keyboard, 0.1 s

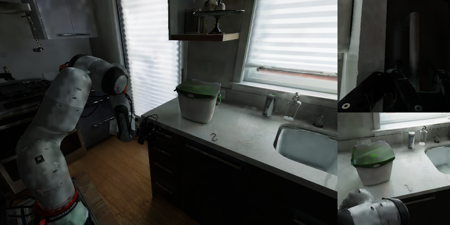R -64 631 949, 87 37 33, -26 91 -34, 38. Camera 557, -1 45 90, 100 2 0

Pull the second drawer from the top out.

> a9 r3 s5 x1
